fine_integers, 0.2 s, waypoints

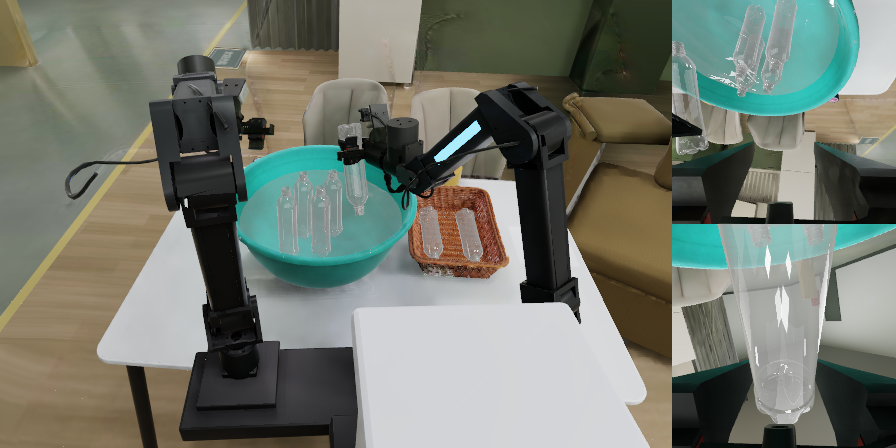R 480 41 335, 85 51 -16, -48 86 18, 50. L 384 261 387, 67 -28 -68, 29 95 -11, 55. Camera -466 128 847, 78 -5 -62, -5 -100 1
47972,4073,33453,-3127,17296,5338,4965,38423,26073,38678,2870,23233,-2691,5530

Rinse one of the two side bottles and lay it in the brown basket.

48398,3435,35288,-3205,17289,5386,873,38417,26074,38699,2870,23228,-2687,5628
